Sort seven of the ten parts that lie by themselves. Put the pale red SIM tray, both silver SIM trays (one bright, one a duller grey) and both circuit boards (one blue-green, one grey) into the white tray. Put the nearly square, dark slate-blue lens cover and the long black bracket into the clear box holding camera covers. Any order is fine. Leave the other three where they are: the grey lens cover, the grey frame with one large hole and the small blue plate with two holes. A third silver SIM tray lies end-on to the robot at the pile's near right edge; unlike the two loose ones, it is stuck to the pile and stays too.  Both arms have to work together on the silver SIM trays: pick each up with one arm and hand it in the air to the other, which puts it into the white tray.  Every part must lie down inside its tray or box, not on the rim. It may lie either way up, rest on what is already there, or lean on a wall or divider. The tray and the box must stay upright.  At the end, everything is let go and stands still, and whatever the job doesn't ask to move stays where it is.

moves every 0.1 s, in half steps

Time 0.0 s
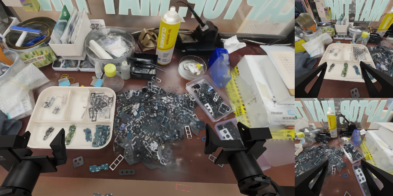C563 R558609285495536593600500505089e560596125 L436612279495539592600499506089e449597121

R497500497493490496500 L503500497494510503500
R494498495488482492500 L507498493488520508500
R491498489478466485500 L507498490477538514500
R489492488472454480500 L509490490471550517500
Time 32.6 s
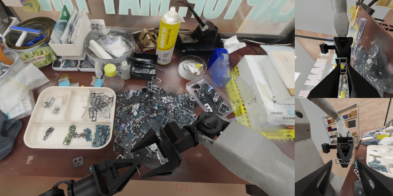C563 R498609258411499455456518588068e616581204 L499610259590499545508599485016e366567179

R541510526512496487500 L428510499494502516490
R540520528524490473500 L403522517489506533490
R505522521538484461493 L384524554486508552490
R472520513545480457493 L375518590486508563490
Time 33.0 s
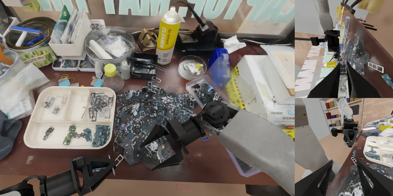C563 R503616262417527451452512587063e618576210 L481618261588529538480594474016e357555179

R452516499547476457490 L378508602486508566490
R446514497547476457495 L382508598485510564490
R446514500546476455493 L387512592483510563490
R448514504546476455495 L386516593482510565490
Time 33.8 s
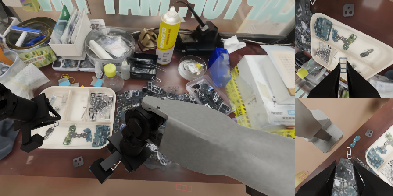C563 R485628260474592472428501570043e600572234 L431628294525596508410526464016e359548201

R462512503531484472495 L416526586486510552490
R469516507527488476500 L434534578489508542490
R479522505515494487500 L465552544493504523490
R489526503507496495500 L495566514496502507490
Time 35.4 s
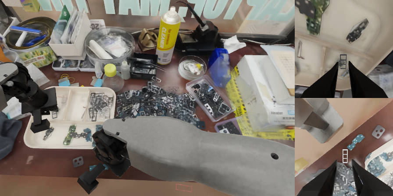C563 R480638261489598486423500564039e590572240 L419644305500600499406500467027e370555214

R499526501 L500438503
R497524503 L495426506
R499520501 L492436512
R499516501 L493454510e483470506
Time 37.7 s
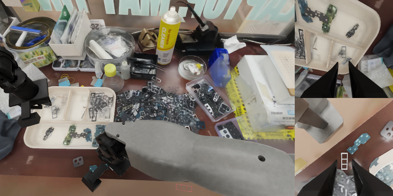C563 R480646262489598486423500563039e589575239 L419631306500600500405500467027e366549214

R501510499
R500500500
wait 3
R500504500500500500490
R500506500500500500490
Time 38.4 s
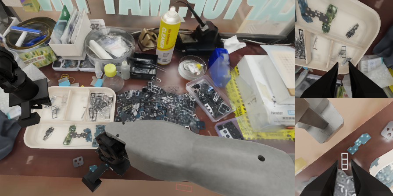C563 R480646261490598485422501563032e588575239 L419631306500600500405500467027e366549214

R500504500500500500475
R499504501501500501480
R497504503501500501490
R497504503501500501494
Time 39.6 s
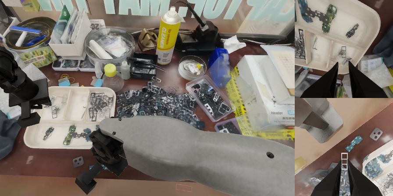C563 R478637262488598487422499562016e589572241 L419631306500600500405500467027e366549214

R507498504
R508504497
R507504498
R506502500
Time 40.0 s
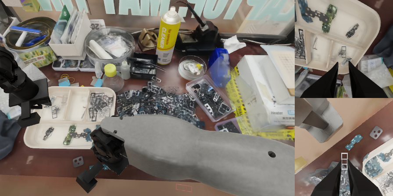C563 R479637262489598486422500563016e589572241 L419631306500600500405500467027e366549214

hold
hold
hold
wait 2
R503494500506498508490 L512496492493496493500
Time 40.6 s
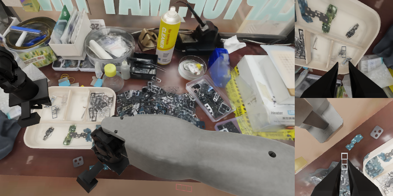C563 R479638262488598487422499563016e591572240 L419631305501600499406501467027e366549215

R507488498511498518490 L526492483487492488500
R518480495518494530490 L547486472476488478508
R527476494523492540490 L559480465470482470508
R535474491523492543490 L579476455464478462511
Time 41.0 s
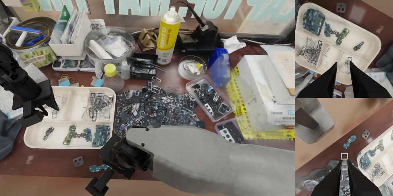C563 R481633262465594499423472557016e603571233 L430627298520596481411510456035e367549216

R531486490515496528490 L548486471476486478508
R531482490520496532490 L551488468473486476505
R517470494526492543490 L570482453462478465508
R521472489519494533490 L552488466475484474508
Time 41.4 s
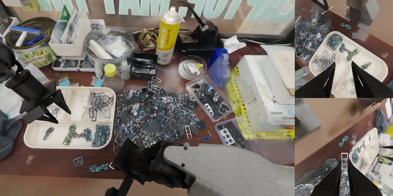C563 R484627261442580511432444548016e618569221 L442622291543583466421518442045e368551216

R538484488518494530490 L552494461473486476505
R528470493528492547490 L572484447462478465508
R532462486532490554490 L588480436453474457507
R546474485531492549490 L586484435454476458511
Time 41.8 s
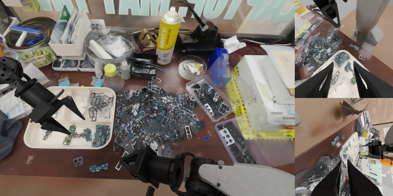C563 R488619260417552521455416530016e631564209 L457616282568558456436519426054e369555214

R542474487528492550490e542486433 L587484433453476457508
R538474491528492547490e527494446 L587484433453474457511
R533478490526492545490 L587482433453474457508
R525488485520492534490 L587484433457478461511
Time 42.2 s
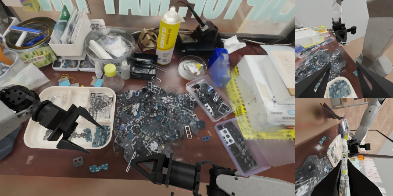C563 R495612259404515523486401509016e636562200 L474611270589519458456509410067e371562207

R518488492515494528490 L583488438463482466507
R511488497512496519490 L575494450476490478500
R507494498509498514490 L569498460487496488500
R501496499505498507508 L553500475496498496500
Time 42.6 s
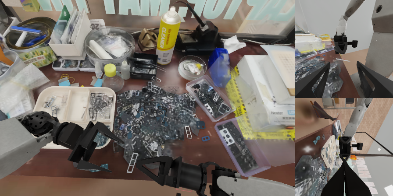C563 R498610258402501521499400501001e637563198 L488610261593500464464500407072e374569202

R499500499501498501509 L540498482
R496498499500498500507 L525502487
R500500500 L500500500
L500500500
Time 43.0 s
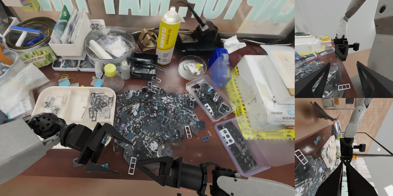C563 R498610258402501521499400501008e637563198 L492608260593499464464501407072e375570202

hold
hold
hold
R497502500499500489500 L489508498506502508500
R496508502498502479500 L477512498509502517500
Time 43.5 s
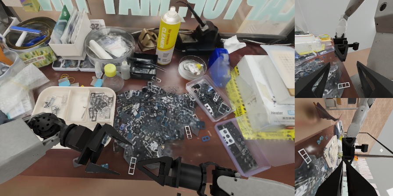C563 R498613258402507521493400502008e637563198 L491610260593503463463501407072e374569202

R493508502497502468505 L453516498518506530500
R493510502496502456505 L436518502526508540500
R493510505495502446508 L420518505532510548500
R490510502494502444506 L414518506535510554500
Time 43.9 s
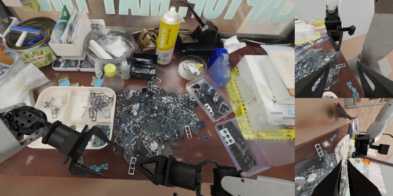C563 R497618258412542521458409506016e638560201 L479615259584538462456506410072e367560202

R487508502495502446508 L412520501535512556500
R486500501497502468506 L448510498520508532500
R479498500497500465500 L449510500521506530500e478474485
R486516498495502446506 L436520499528510544500
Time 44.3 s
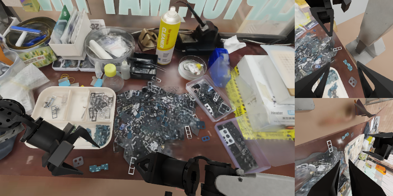C563 R498622259432570521430429511023e634561208 L466619260566567467449508414072e360551200

R480514498493500445506e437540554 L420526490532514554500
R472492501497498468500e447534541 L445512496520508532500
R473498500497500465506 L446508503520506532500
R487518496493502445505 L431518502529508545500
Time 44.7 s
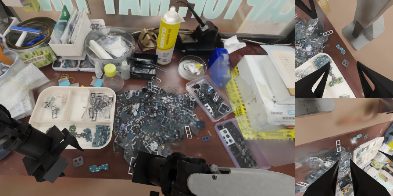C563 R498625258461590518410458514030e623567218 L452624260541589478442507419072e356546197

R476514500493500445507 L425518497532512551500
R466504504496500451505 L427516494528512547500
R473508506495500458506 L440514497523508537500
R478516504497500465500 L453510498518506530500
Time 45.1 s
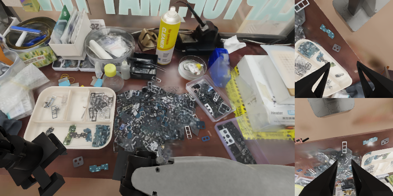C563 R495628259494599514402491516037e606572230 L439628259510599495435502424072e354542195

R482520502499500480500 L467506497512506522500
R487524499498500490500 L479504500509504514500e500506492
R497522497 L490500502505502507500e501506493
R500518500e495488517 L497502497
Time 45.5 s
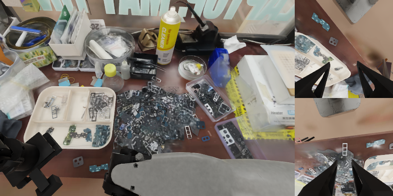C563 R494633259502599513401499516038e600573233 L435627260501600501433501426072e354542194

R497508497e499486516 L500506492
R496498502 L501502496
R496492510 L500502497
R497498503 L500502497
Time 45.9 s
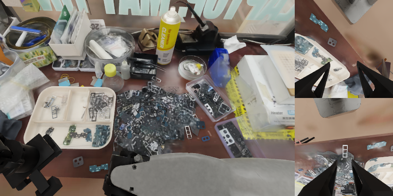C563 R494634258502599512401500516038e600572235 L435628260500600500433501426072e354542194

hold
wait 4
R496516504503502497500
R493530510505504494500
R493536505504504496500
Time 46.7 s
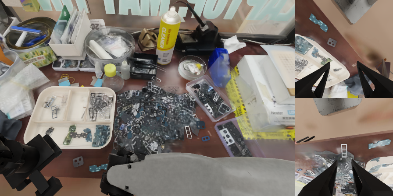C563 R493637261504599516402501518038e598573235 L434628260500600500433500426072e354542194

R494534497
R498528496e497498506
R503522497e499494507
R501506501
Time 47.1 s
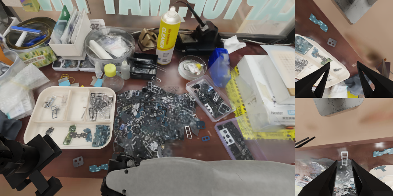C563 R493643259505599515402502518038e597573235 L434628260500600500433500426072e354542194

R499496507
R499496504
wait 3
R499502499
R500506497497498500500
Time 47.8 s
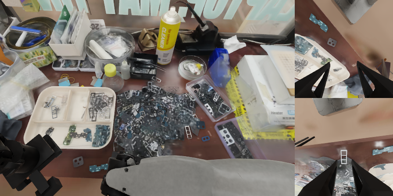C563 R493642260505599515402502518038e597573235 L434628260500600500433500426072e354542194

R500508494
R500510494
R500510494499500501500
R500508494
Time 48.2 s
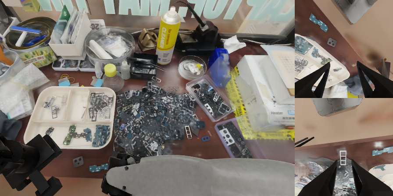C563 R493643259504599515402501518038e597573235 L434628260500600500433500426072e354542194

R503510494
R504512496
R504512498
R503512497
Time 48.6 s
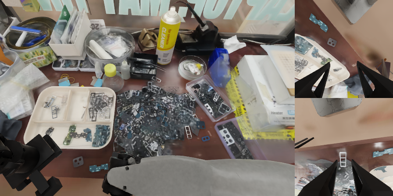C563 R493644259503599514402501519038e597574235 L434628260500600500433500426072e354542194

R503512497
R501512496
R501512496
R501512496
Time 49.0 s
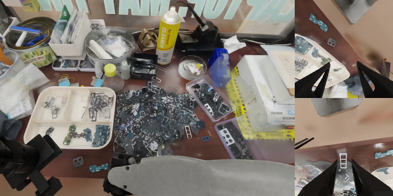C563 R493645259504599514402501519038e597574235 L434628260500600500433500426072e354542194

R500500500
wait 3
R501506499500500500491
R500506500500500500491
R500506500500500500474
R499504499500500500480
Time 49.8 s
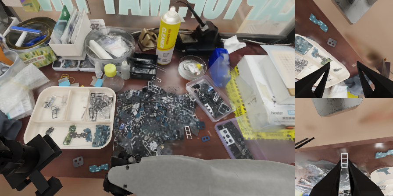C563 R493645260504599514402501519017e597574235 L434628260500600500433500426072e354542194

R499504499500500500491
R500506497500500500494
R500504497500500500494
R503504497500500500494
R500494497
R500484497
R503460497
R503438500
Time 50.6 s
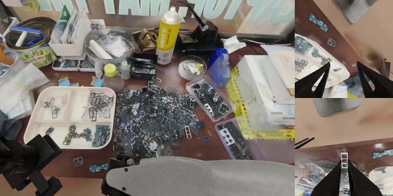C563 R492642258504599514402502518016e597574235 L434628260500600500433500426072e354542194

R500452503
R502476513
R505494507
R506500500
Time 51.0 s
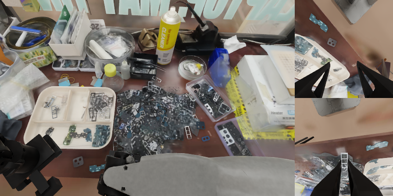C563 R491637260503599515402500518016e597572237 L434628260500600500433500426072e354542194

R506500500
R506500500
R506498500
hold
hold
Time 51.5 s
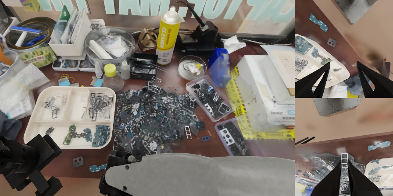C563 R493637260503599515402501518016e598572236 L434628260500600500433500426072e354542194

hold
hold
R500494500502500510490 L510496501495498490500
R500488500504500520490 L521492500489496482500
R507480498507502534490 L540486504482494470500
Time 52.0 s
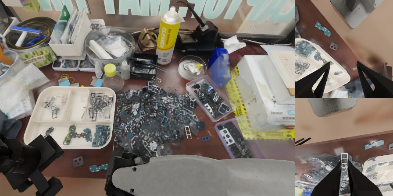C563 R491636260493598516402490518016e603571234 L438627258510599494434502425072e354542194

R514476499511502545490 L546484512478490461500
R521472498511502553490 L556482513474490455500
R524474495510502552490 L561482507471490452500
R521482495506502535490 L537490504483494471500
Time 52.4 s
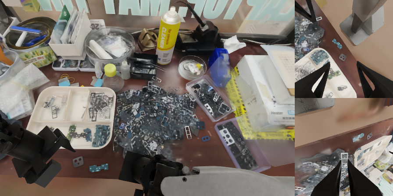C563 R493630260459588524412455518016e619567222 L449623260540589478441507420072e355545196

R521482492507502536490 L538490505483494471500
R505468494511500553490 L554482506475492459500
R517462494513502560490 L563480511469488451500
R529476492511502556490 L563482511469490451500
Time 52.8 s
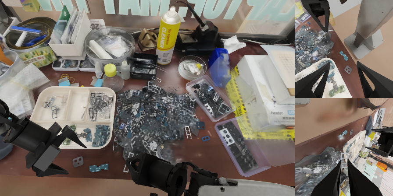C563 R492621260429563531437423512016e631563210 L459618261565568467448508415072e359550198

R525478490510502558490 L564482507469490451500
R521476492510502558490e529496435 L564482507469490451500e540562504
R517474496511502556490e516506444 L565480505469490451500e545566501
R515478492510502555490 L568484502468488449500
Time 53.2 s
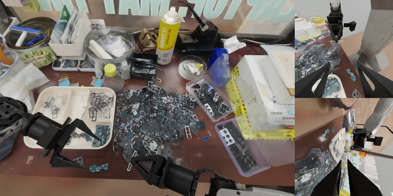C563 R495612260410524536476403505016e637562199 L472612263587533462458506410072e366560199

R514488488506500544490 L569490495468492452500
R510490492504500534490 L571486499471492455500
R503490497504500522490 L572488495480494468500
R499490501505500515490 L570492488491496481500
